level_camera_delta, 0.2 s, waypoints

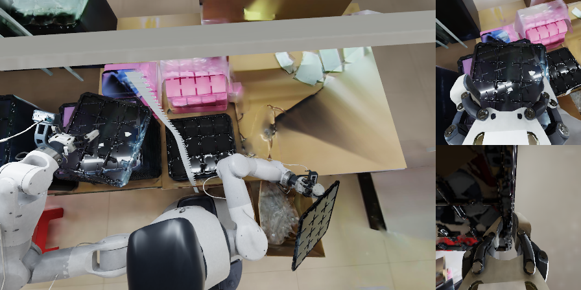R 447 906 -3, 64 -59 -48, -7 -68 73, 18. L -502 699 241, 15 56 82, 98 0 -19, 126. Camera 1145, 0 97 24, 100 0 0

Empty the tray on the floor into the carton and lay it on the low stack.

R477438514476507475483
